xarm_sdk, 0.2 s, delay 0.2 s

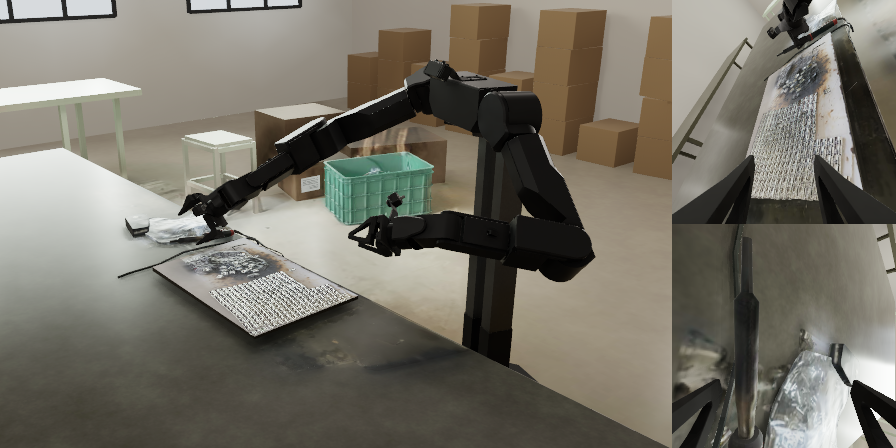R 708 -301 77, 72 -31 -62, 36 -59 72, 99. L 393 198 181, 65 -70 -28, -67 -37 -64, 46. Camera 991 1683 803, -32 -88 -34, -94 34 0
right.set_servo_cartesian([707.9, -301.3, 76.6, 130.5, -18.1, 51.8])
right.set_gripper_position(840)
left.set_servo_cartesian([393.0, 197.5, 180.7, -113.5, -45.9, -119.7])
left.set_gripper_position(391)

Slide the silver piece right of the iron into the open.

right.set_servo_cartesian([713.3, -308.8, 60.8, 130.7, -19.0, 51.5])
right.set_gripper_position(850)
left.set_gripper_position(389)
